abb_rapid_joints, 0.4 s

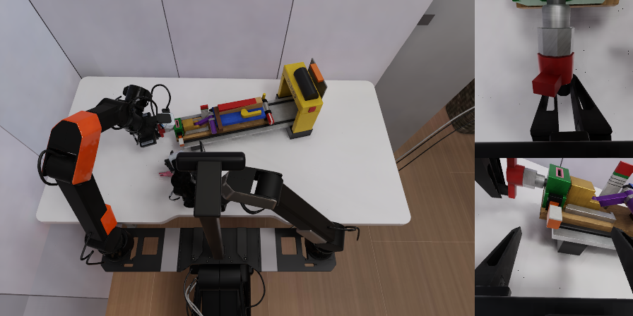R joints 75 135 -65 -57 -63 -5, 278 109 75, 97 19 -14, 22 -94 26, 96. L joints -16 104 -70 34 -5 61, 337 220 58, 28 -17 -94, -94 -24 -23, 14. Camera -178 -37 896, 46 -2 -89, -1 -100 2
T_ROB_R: MoveAbsJ [74.5,135.2,-65.3,-57.2,-63.4,-4.9], vmax, fine, tool0;
T_ROB_R: g_MoveTo 96.4;
T_ROB_L: MoveAbsJ [-16.4,103.7,-70.2,34.1,-4.9,61.0], vmax, fine, tool0;
T_ROB_L: g_MoveTo 13.5;

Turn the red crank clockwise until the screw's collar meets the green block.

T_ROB_R: g_MoveTo 96.8;
T_ROB_L: MoveAbsJ [-15.0,106.0,-75.6,36.7,-5.3,61.9], vmax, fine, tool0;
T_ROB_L: g_MoveTo 8.8;
